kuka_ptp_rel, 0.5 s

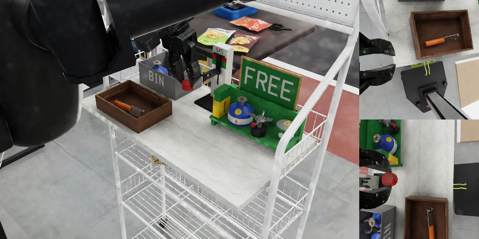R joints 71 -150 -63 -107 12 -9 67, 437 -68 183, 19 -6 -98, 2 100 -6, 36. L joints -60 85 -78 -127 12 25 -61, 316 269 118, -5 -32 -94, -98 21 -2, 25. Camera -295 -693 720, 61 55 -57, 67 -75 0

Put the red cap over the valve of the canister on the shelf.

R: PTP_REL {A1 -4.86, A2 6.76, A3 1.41, A4 10.22, A5 8.99, A6 -28.00, A7 -10.73}
R: GRIP(0.0)
L: GRIP(25.1)
